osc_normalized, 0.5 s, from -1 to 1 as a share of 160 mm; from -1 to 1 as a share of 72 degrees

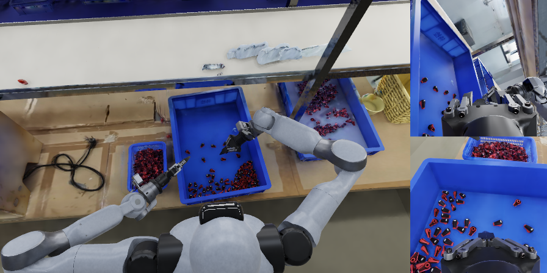R 454 -71 125, -14 63 -76, 98 21 -1, 0. L 399 92 229, 67 -72 -17, -16 -37 91, 43. Camera -35 32 1252, 47 -3 -88, -9 -100 -2

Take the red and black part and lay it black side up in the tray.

[0.061, -0.125, -0.144, -0.177, -0.007, -0.125, 0.15, 0.002, 0.002, -0.001, 0.000, 0.000, 0.000, 0.06]
